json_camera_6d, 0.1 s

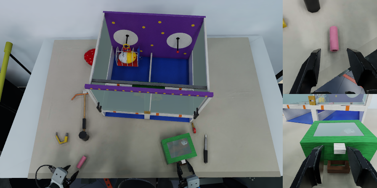R 187 319 926, -25 -83 51, 97 -24 9, 39. L -316 350 940, 39 -37 85, 87 44 -21, 44. Camera 1044, -1 -39 -92
{"right": {"position": [0.187, 0.319, 0.926], "rotation": [-0.048, -0.512, -0.858, 0.967, -0.239, 0.088], "gripper": 0.039}, "left": {"position": [-0.316, 0.350, 0.940], "rotation": [0.296, -0.819, -0.491, 0.874, 0.440, -0.207], "gripper": 0.044}}

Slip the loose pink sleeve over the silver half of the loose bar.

{"right": {"position": [0.187, 0.319, 0.923], "rotation": [-0.046, -0.511, -0.858, 0.967, -0.238, 0.090], "gripper": 0.040}, "left": {"position": [-0.316, 0.351, 0.940], "rotation": [0.297, -0.819, -0.491, 0.874, 0.440, -0.206], "gripper": 0.044}}
